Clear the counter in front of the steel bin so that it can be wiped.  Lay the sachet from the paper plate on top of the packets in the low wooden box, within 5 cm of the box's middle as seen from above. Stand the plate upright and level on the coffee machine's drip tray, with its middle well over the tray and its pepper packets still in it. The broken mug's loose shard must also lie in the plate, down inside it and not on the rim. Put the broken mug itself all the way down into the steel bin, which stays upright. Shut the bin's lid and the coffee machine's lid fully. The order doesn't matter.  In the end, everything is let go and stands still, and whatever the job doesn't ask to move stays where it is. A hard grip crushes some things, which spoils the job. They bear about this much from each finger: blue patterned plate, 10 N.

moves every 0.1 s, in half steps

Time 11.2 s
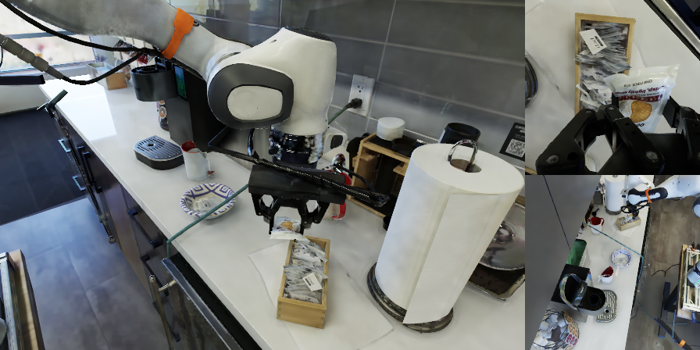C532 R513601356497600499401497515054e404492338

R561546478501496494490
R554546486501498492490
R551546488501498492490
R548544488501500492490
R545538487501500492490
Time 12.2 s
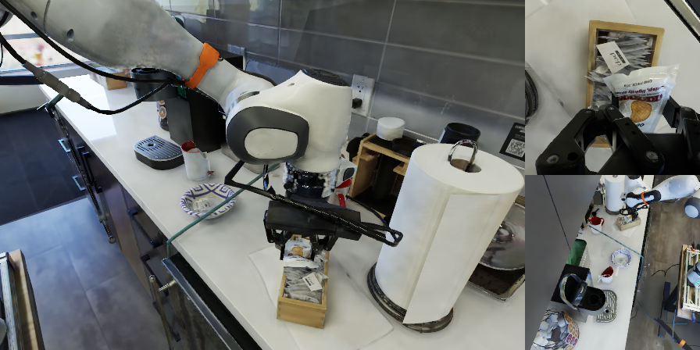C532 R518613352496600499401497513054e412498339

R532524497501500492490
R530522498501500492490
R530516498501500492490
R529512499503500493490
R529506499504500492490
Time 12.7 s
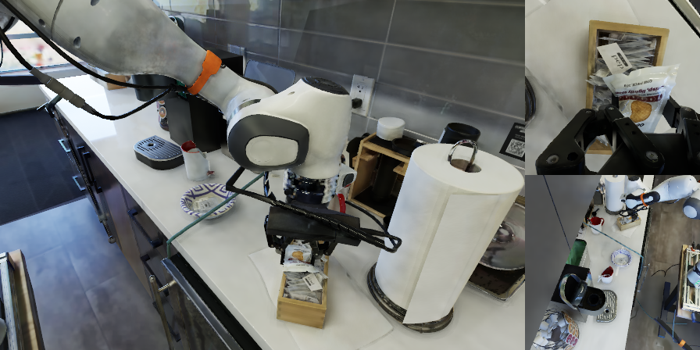C532 R519615352496600499401496513053e413499340

R530504501504500492490
R530504498503500490490
R530504498501500492490
R523504498503500493490
R517504500
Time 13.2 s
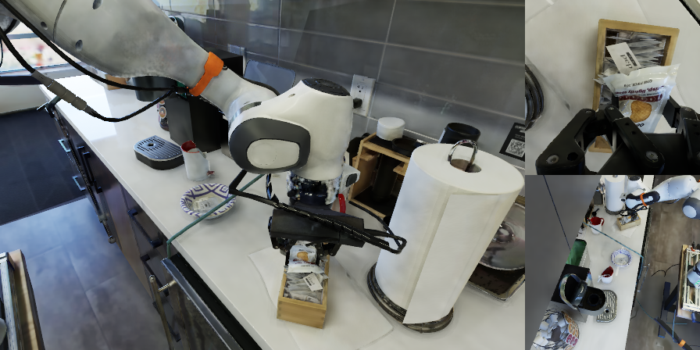C532 R521615351499600500401499513054e414500339

R510504500
R506502501
hold
hold
hold
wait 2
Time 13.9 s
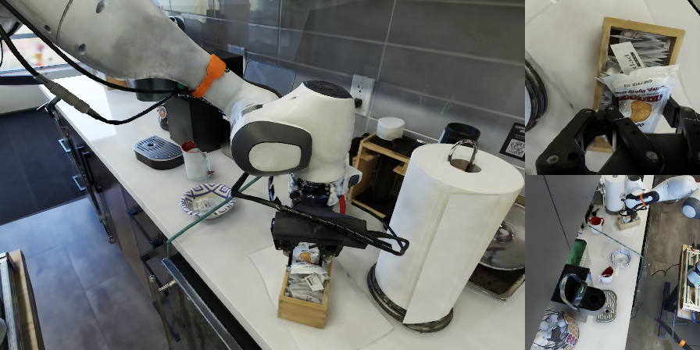C532 R523616352500600500401500513054e414500339

R497498500498500501519
R497498500498500501519
R497498500498500501519
R497498500498500501513
hold
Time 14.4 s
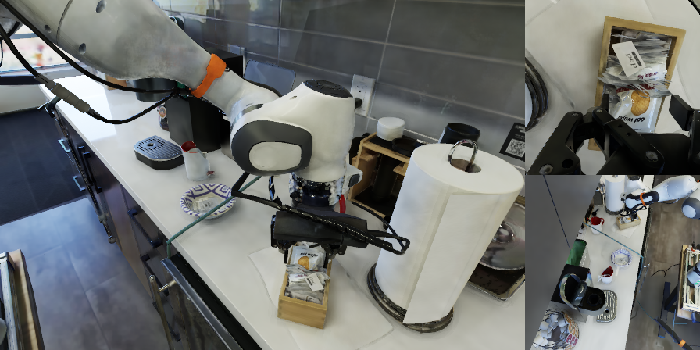C532 R523616352500600500401500513073e414500339

R496500498
R496500498
R496500498
R496500498
R496500498
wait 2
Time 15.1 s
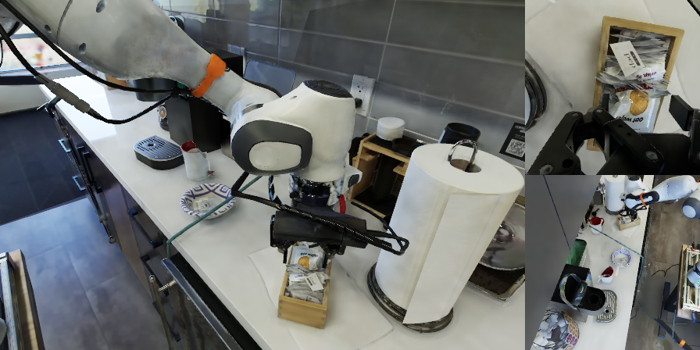C532 R522616352500600500401500513073e414500339

R497476500
R498454501
R484418522
R468388541
R446380566499502498472
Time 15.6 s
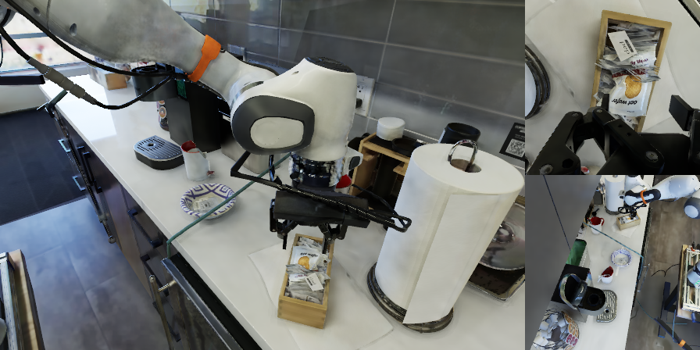C532 R521606356499600500401499512072e411498339

R431382582500504497472
R425416584500508497474
R421448579500512500483
R421474572500514500493
R440492543500512500500
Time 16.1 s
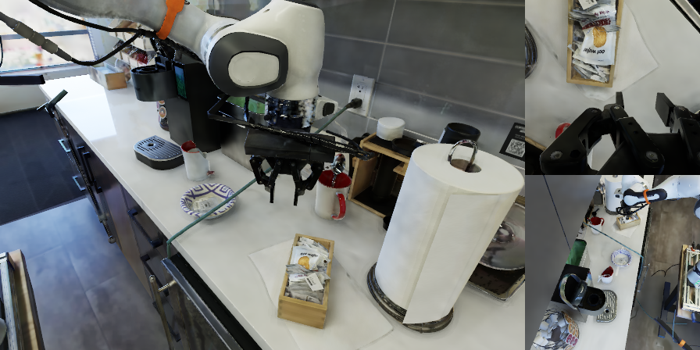C532 R511592373500600500401500517044e401491340

R443498544500512500500
R441498548500512500500
R435498561499514498500
R446496548499510498500
R444496552500512497500
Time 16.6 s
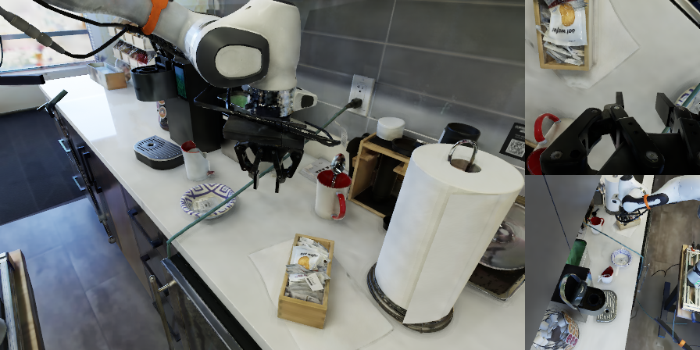C532 R503592384498600500403499524044e397489342

R441494555500512497500
R435496561500514497500
R448496547499510496500
R447496550501510494500
R447496553501512494500
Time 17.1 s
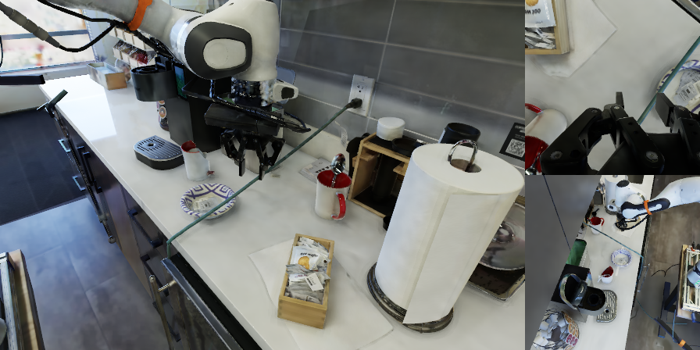C532 R494591395498600499405498530044e394488343

R441496562502514496500
R453496548501510494500
R452498549501510494500
R450500553501512494500
R444500562502514496500
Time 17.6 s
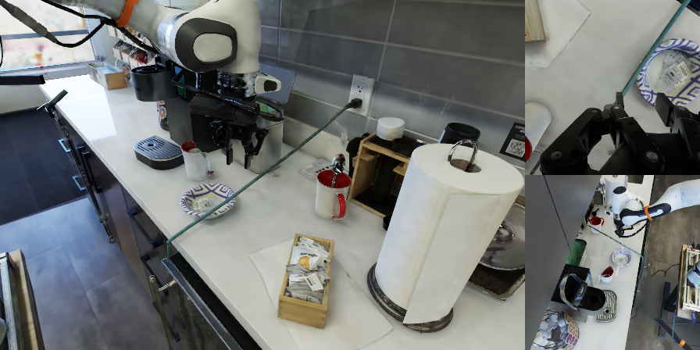C532 R485591407498600499407498536044e391488345

R455500547502512496500
R453500551501512494500
R452502554501512494500
R445504564501514494500
R457504550503510493500
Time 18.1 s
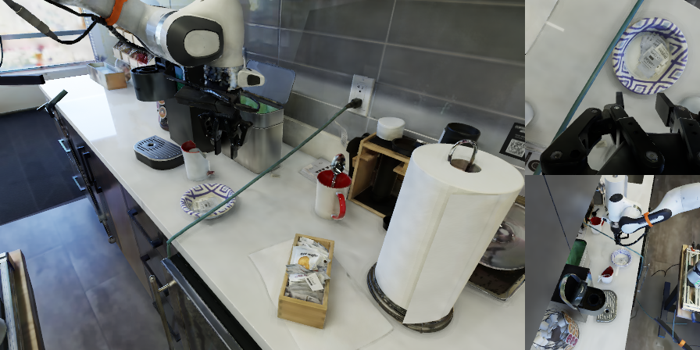C532 R476591419498600499410498543044e389488347

R457504553503510493500
R456506556502512496500
R451510565502514496500
R463510551502510496500
R463510558502510496500
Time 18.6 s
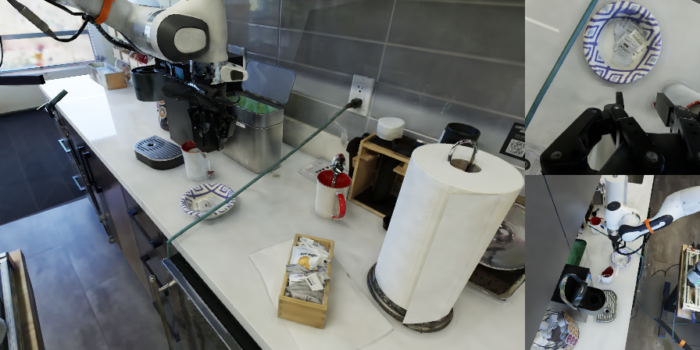C532 R468591429498600499412498548044e388488349

R464512563501512494500
R460512575501514494500
R473510561501510494500
R472510567502510496500
R470510571502512496500
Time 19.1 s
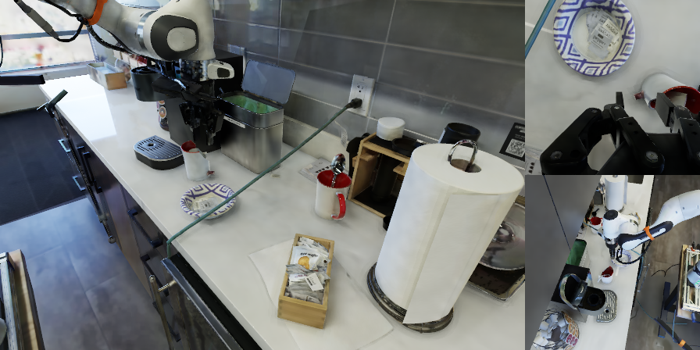C532 R458593440498600499416499554044e387489353

R468510575502514496500
R473510566502512496500
R476510559502510496500
R483508552500508497500
R487506547500508497500
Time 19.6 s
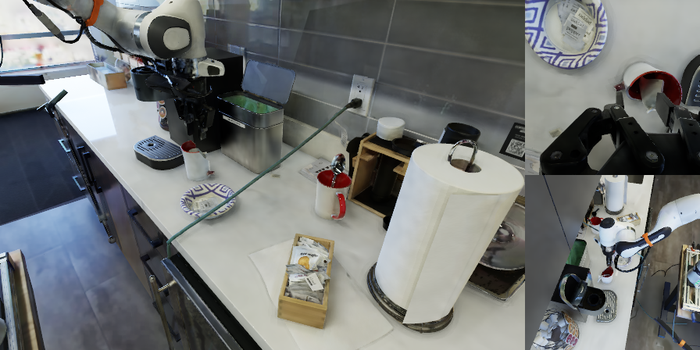C532 R452594450499600500419499558044e386491357

R488506541500508497500
R488506535500506497500
R491506529
R493504525499504498500
R494504522
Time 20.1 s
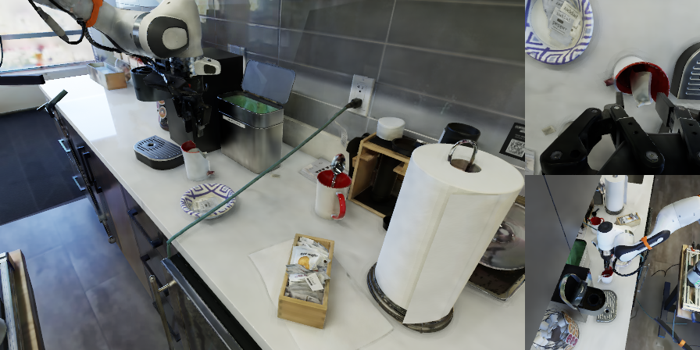C532 R449594456499600500421499561044e387492360

R491504521499504498500
R491504521
R493504517
R497504512
R500504507
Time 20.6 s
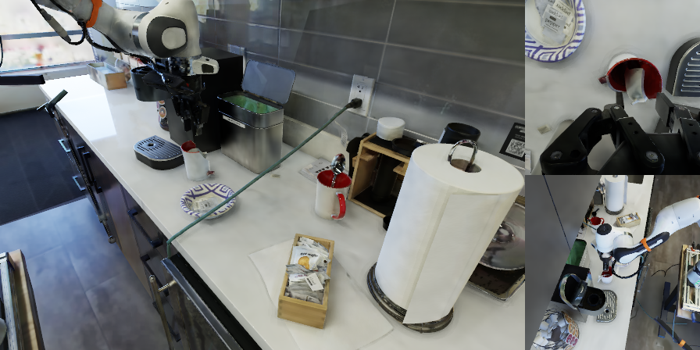C532 R448594459499600500421499561044e387493361

R502502503
hold
hold
hold
hold
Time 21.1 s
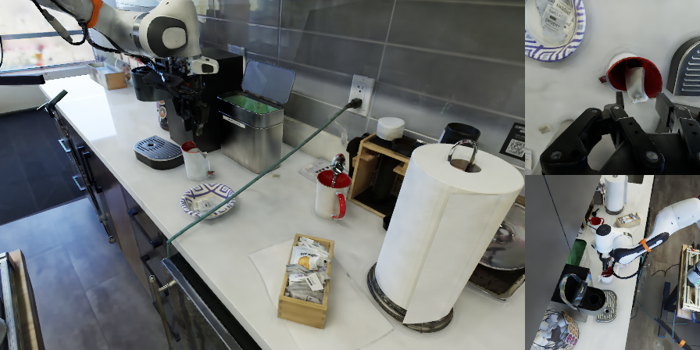C532 R448594459500600500421500562044e387493362

hold
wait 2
R497522500500490500500
R494546502500476500500
R494558502500474500500
R497562502503478500500
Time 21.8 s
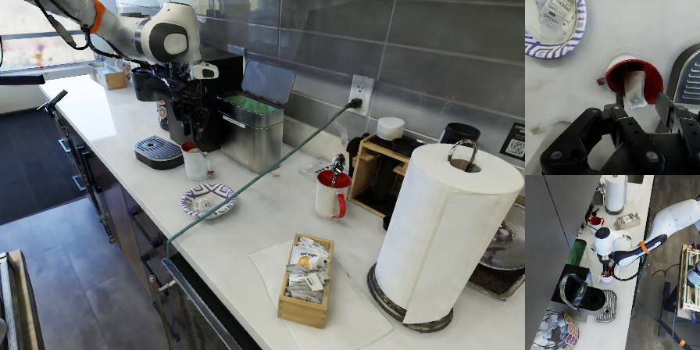C532 R447599459499600498417501556044e388495363

R500558500504486499500
R502552499504490499500
R500544497506492498500
R499538498506494498500
R498532497505494497500
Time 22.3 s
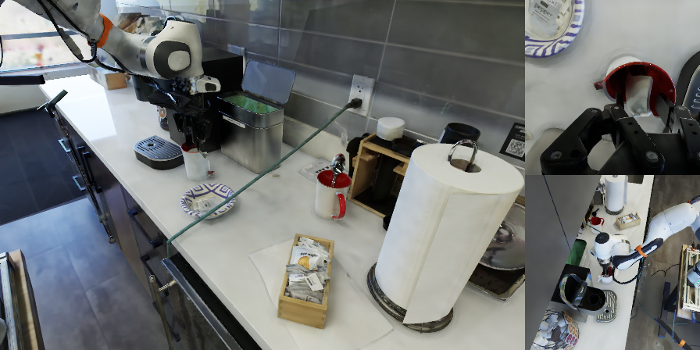C532 R447608460499600498416500554044e390497366

R498522497503494498500
R498520497503494498500
R498520497504496499500
R498522497506496498500
R498524497506496498500
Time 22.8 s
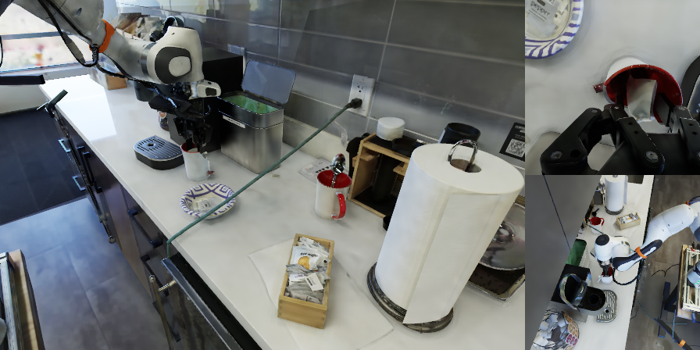C532 R447611460499600498415501553044e391498367

R496522498504496499500
R496516498504496499500
R496510498504496499500
R497506500506496498500
R497504500506496498500
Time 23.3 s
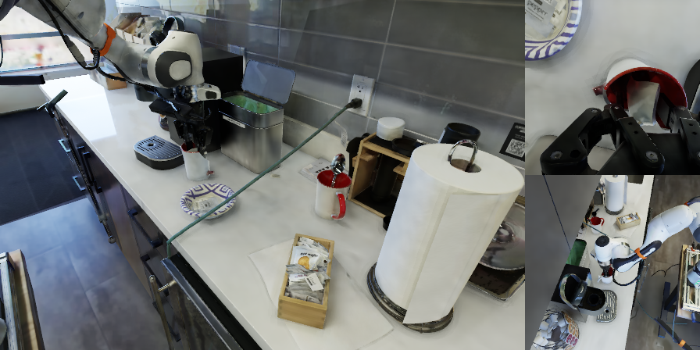C532 R447613460499600498415501553044e391499368

R499504498506496498500
R498504497504496499500
R497502495
R495500493
R497496495
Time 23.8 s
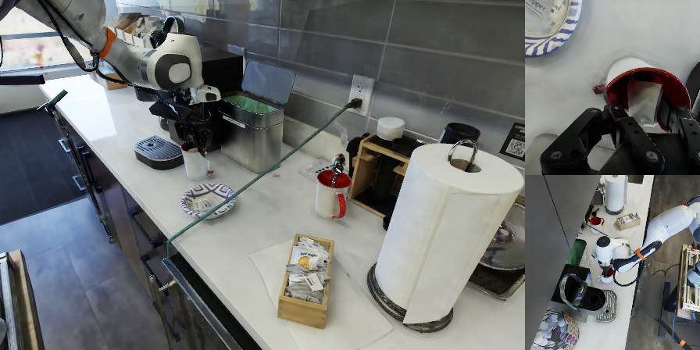C532 R447614460500600499414500552044e391499368

R497494495
R497492495
R496494498
R497496500
hold
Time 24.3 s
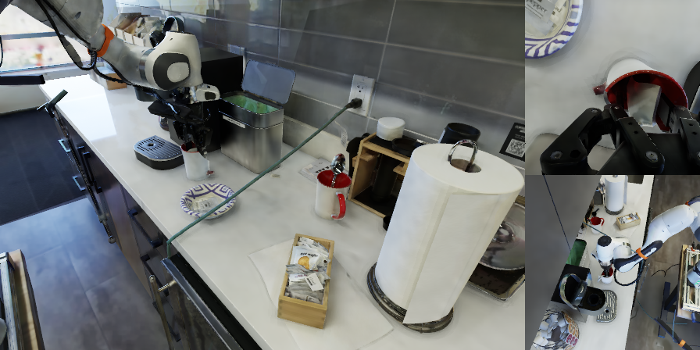C532 R447613459500600500414500552044e390498367

hold
hold
hold
R500502500500500500460
R500502500500500500460
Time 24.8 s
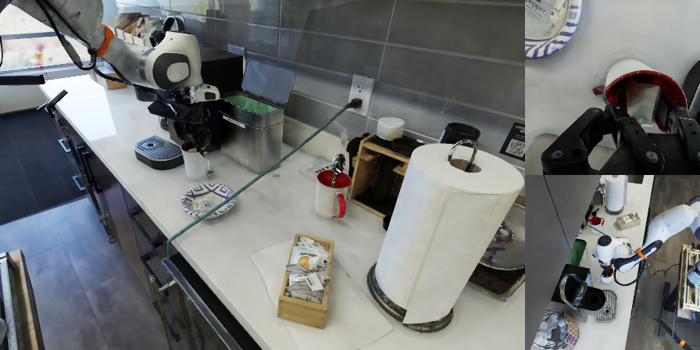C532 R447613459500600500414500552037e390498367

R500502500500500500460
R501502502500500500468
R501500502500500500477
R501500502499500498487
R501502502500500500491
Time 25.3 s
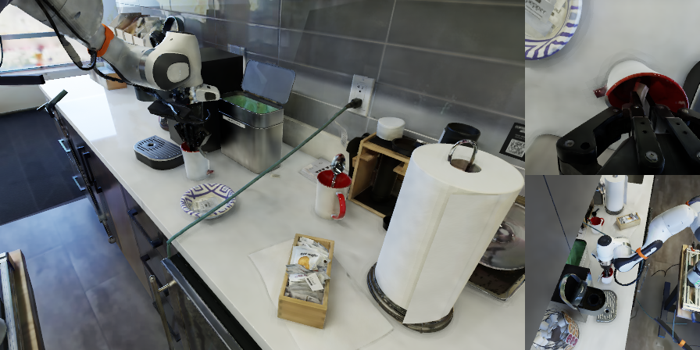C532 R447614459500600500414500552009e390498366

R501502502500500500491
R501500502500500500491
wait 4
R503484500
R504466499
R506434498
R505404497
R504372495
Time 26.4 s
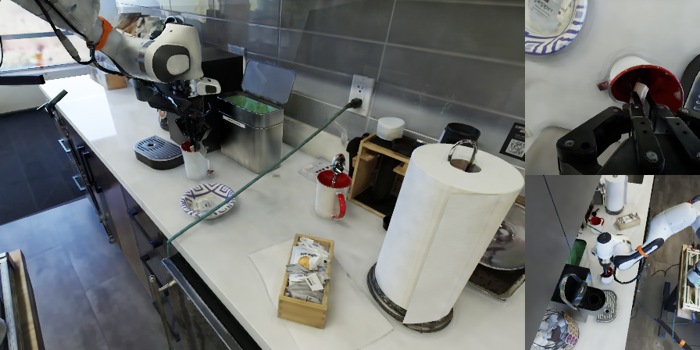C532 R448607460500600501414500552009e389496365

R501354494
R501364484502508503491
R501384477505514507491
R502426462508528511491
R505458452513538515491
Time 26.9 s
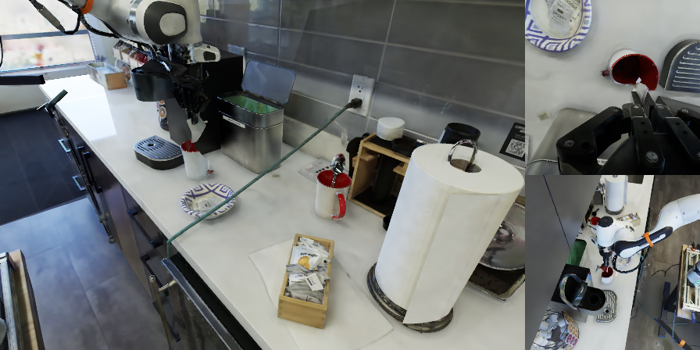C532 R449585458497600505418495558009e386490357

R506482444516546518491
R505492438517550517491
R503494436519552516491
R499492437519554516491
R496494436520554518491
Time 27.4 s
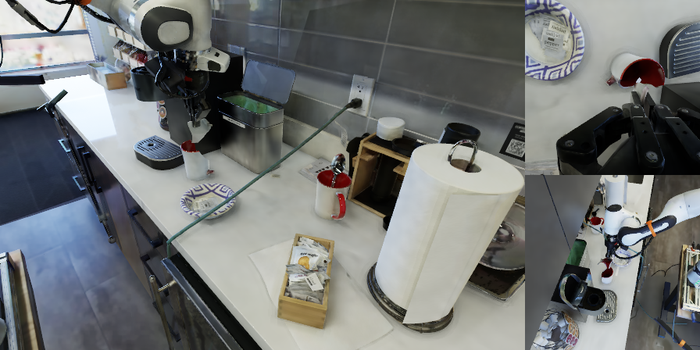C532 R452584449489598519440478577009e384486349

R496494436520554518491
R498500435520554515491
R499502434521554512491
R499506437523554508491
R497508438525552504491
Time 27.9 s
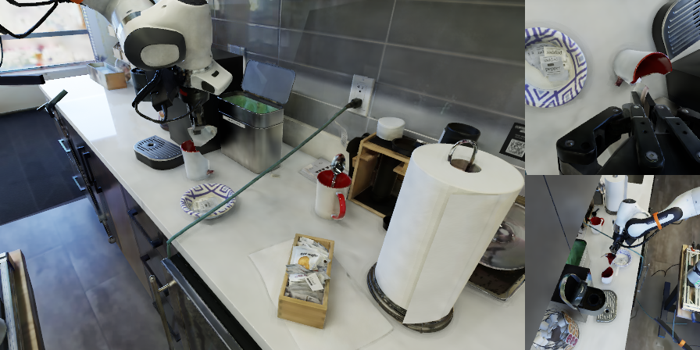C532 R454585440488593535466463587009e380483341

R497510438526552501491
R496512436524552500491
R497514434526552499491
R498514432526550499491
R500516431526548499491
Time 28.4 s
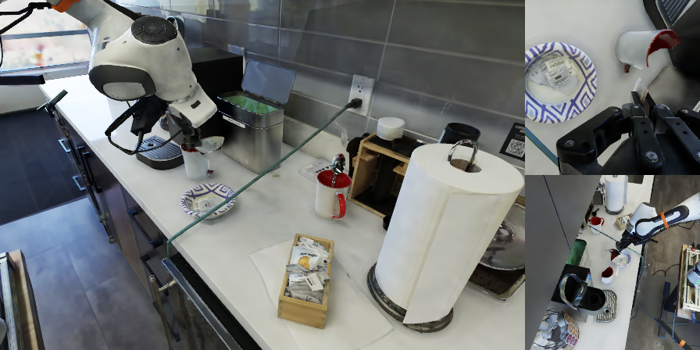C532 R457590430504584554499446584009e374480333

R502516434525548497491
R500514441523544498491
R498512450520538498491
R498506460518530497491
R499498474512520496491
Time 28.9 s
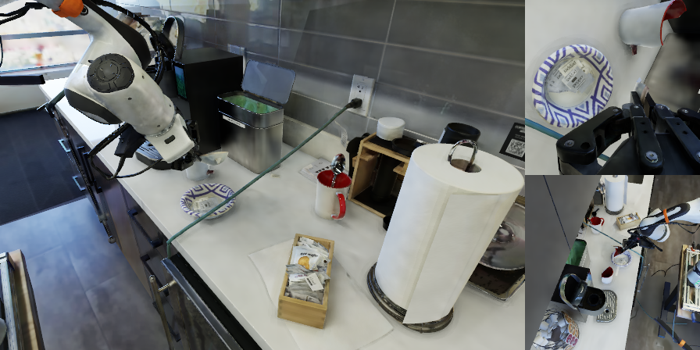C532 R459595420520576562520435573009e371480330

R500494480510516497491
R500492483510514497491
R502494482510514497491
R502494482509514496491
R502494482508514497491
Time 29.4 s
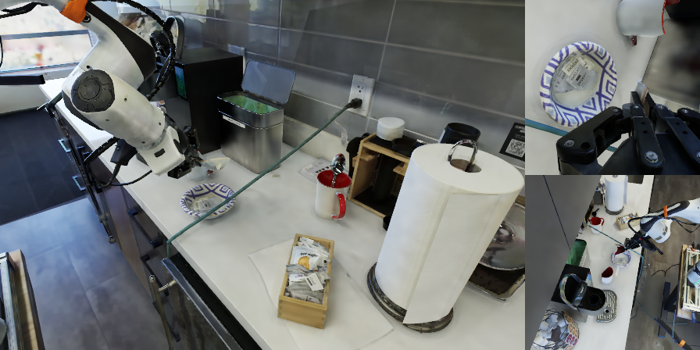C532 R459596417526572564527431567009e371480329

R502494482508514497491
R501492487506510498491
R500490493505506497491
R499488496
R499486498
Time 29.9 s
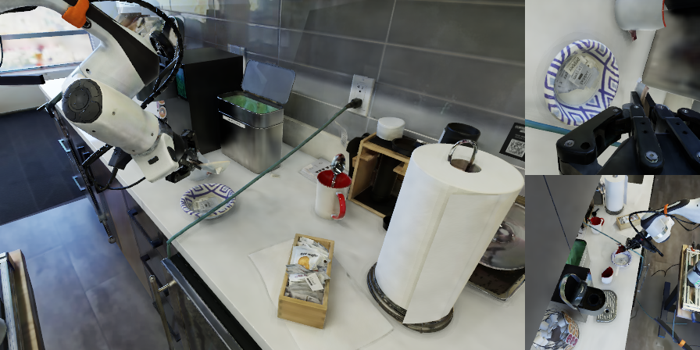C532 R460597415530570565530429563009e371480329

R499486498
R499486498
R499488498
R497490500
R497494500
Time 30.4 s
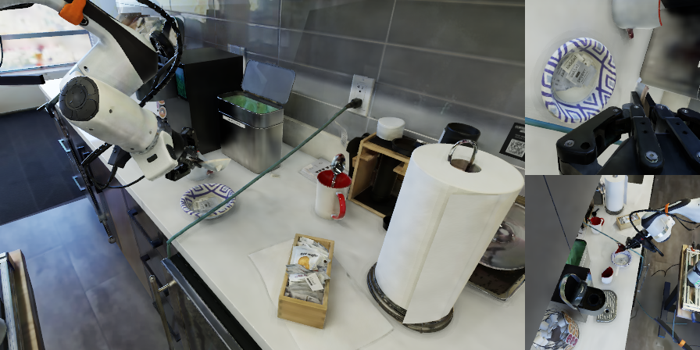C532 R460595415531569565530428563009e370479328

hold
hold
hold
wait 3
R498532501
R497562500
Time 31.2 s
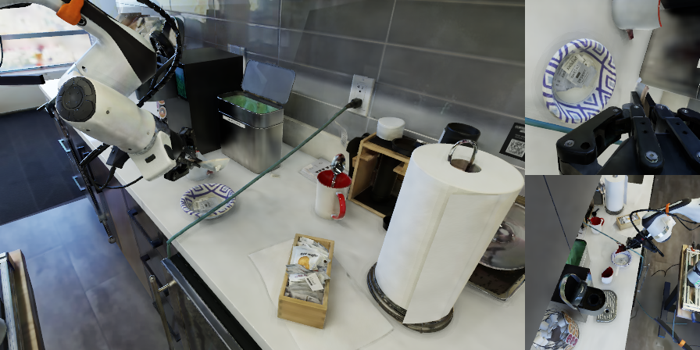C532 R459596415532569565530428562009e371480328

R496582501
R500592503
R506586505
R516568506
R523554508
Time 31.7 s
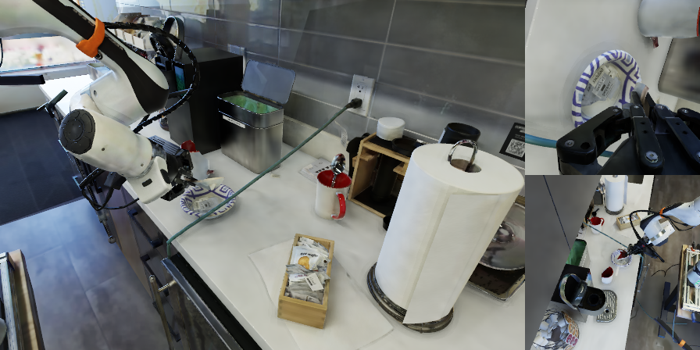C532 R455610414530570564530429564009e376481335

R527542510
R527536510
R526526509
R526524509
R525524507
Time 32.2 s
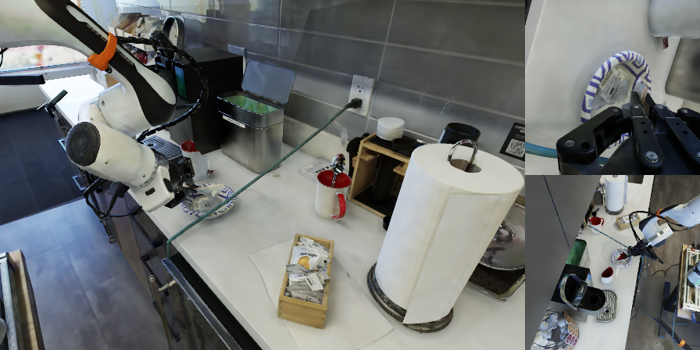C532 R455615414530570564530429564009e379482339

R525524507
R525526507
R525528507
R525524507
R525518507
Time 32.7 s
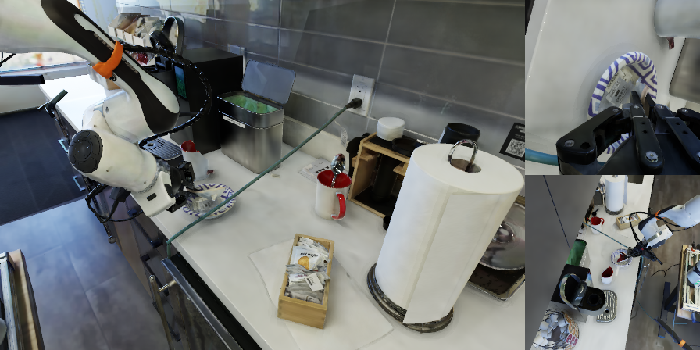C532 R456618414530570564530429564009e380483341

R525512507
R523508508
R522506506
R522506506
R520508503
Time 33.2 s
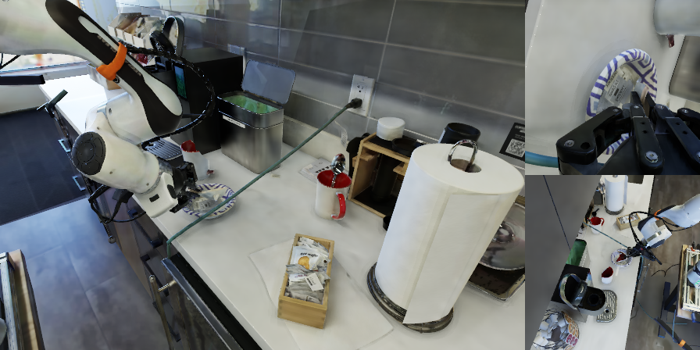C532 R457619415531570565530428563009e381484342

R514508502
R507506503
hold
hold
R496496501
